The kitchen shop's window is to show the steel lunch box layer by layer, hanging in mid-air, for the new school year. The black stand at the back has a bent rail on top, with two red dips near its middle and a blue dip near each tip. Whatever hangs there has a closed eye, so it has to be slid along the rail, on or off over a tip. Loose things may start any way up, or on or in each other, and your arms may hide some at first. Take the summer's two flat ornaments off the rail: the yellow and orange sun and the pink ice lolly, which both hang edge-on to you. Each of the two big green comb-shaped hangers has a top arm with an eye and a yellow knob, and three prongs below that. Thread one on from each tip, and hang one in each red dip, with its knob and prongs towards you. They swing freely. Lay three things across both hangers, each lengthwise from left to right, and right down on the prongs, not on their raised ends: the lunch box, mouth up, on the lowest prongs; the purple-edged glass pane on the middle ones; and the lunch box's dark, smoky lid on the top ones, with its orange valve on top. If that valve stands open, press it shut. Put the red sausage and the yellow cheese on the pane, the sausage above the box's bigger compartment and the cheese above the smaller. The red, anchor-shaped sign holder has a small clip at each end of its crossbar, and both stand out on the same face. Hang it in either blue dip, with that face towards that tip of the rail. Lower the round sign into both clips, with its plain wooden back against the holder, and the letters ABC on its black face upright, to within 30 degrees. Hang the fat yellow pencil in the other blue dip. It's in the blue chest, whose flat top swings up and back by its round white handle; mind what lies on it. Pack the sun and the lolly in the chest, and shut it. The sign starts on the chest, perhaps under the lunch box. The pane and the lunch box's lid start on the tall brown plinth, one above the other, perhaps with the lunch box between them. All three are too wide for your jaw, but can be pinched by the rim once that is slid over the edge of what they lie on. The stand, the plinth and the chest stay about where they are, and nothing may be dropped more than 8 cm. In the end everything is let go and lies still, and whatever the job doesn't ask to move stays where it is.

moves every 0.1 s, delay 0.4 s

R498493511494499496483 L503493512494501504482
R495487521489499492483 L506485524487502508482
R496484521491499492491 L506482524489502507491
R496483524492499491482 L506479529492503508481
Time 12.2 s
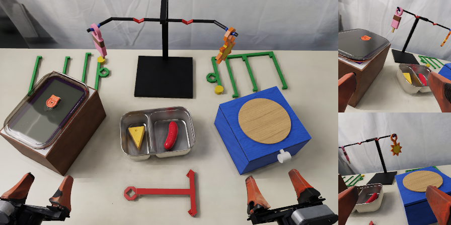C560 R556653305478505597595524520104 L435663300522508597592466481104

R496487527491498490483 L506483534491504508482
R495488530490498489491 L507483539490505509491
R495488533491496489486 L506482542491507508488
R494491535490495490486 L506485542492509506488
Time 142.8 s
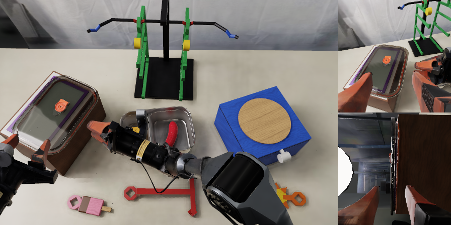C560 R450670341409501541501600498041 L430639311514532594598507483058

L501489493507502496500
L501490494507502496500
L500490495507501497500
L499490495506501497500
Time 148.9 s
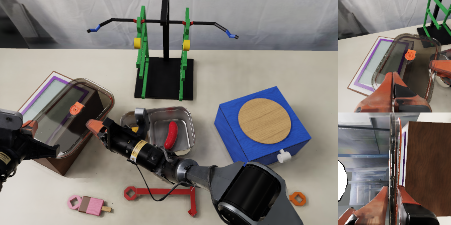C560 R454663339416509554507600495014 L425644325504556583599511488000

R539479496503512504490 L484516523484502498500
R541479496503513504490 L483519525484503497500
R542479495503513504490 L482518526485504497500
R543479496503513504490 L481519528487505497500
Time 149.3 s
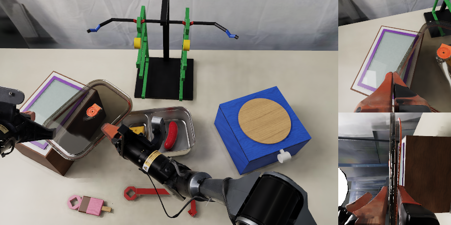C560 R465661336423509563507600494014 L420649334503570571599510486000

R543479498503513503490 L481519528488505497500
R544480498503513503490 L480518529489504497500
R532483500504510503490 L486513520493503497500
R533484500504510503490 L486512520495503497500
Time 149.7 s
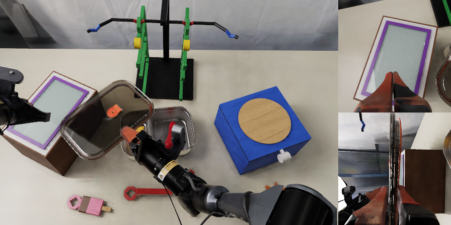C560 R476658334430509571506600493014 L415654342506580559598506483000

R536483500503511503490 L484513522495503497500
R540482500503511503490 L482514525495503497500
R533484501503510503490 L485512519496502498500
R529486502503509502490 L492507509498501498500
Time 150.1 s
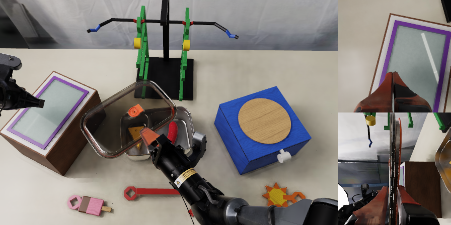C560 R488655332438509578506600493014 L408660352510586550598502478000

R526486502503509502490 L497501502
R524486502503508502490 L500498498
R521488502503507502490 L500497498
R518489503503506502490 L500498497
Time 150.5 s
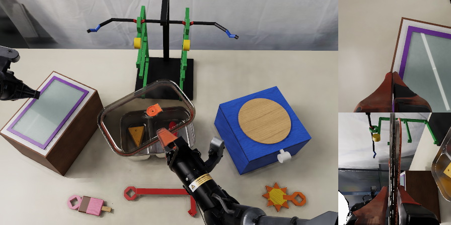C560 R498653331446509584505600493014 L403665360512588545597499476000

R515490503503505501490 L500498497
R514490503503505502490 L500498498
R514491502503505502490 L501498498
R514491502502505502490 L501498499
